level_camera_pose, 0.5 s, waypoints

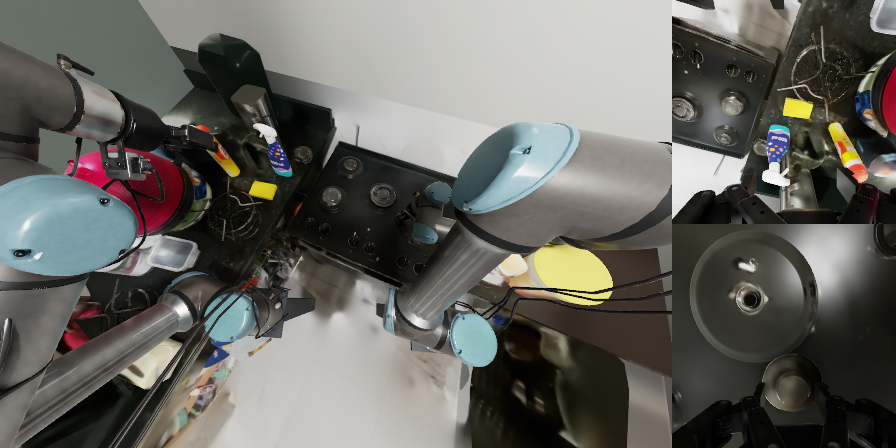R 292 839 356, -5 99 14, -90 2 -44, 58. L -336 330 327, 4 87 48, -100 1 7, 87. Camera 855, -4 93 37, 100 4 0
R573710339495599514410502456058 L416582332504587548400501507087

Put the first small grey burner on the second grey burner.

R573711339495599515410501456024
